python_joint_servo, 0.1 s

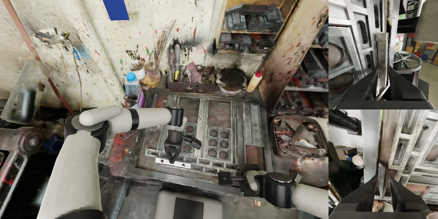R joints -66 66 -103 -133 0 50 -35, 234 -174 31, 0 -1 -100, 99 13 0, 31. L joints -69 27 -92 -84 21 42 -89, 277 107 38, -75 2 -66, -66 2 75, 23. Camera 123 43 735, 48 17 -86, 17 -98 -10
right.servo_j([-1.153, 1.152, -1.792, -2.324, 0.005, 0.878, -0.613])
right.gripper.move(0.031)
left.servo_j([-1.197, 0.469, -1.607, -1.471, 0.367, 0.730, -1.558])
left.gripper.move(0.023)

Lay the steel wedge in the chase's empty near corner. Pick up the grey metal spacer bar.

right.servo_j([-1.210, 1.186, -1.806, -2.355, -0.012, 0.860, -0.660])
right.gripper.move(0.032)
left.servo_j([-1.192, 0.454, -1.598, -1.432, 0.356, 0.710, -1.576])
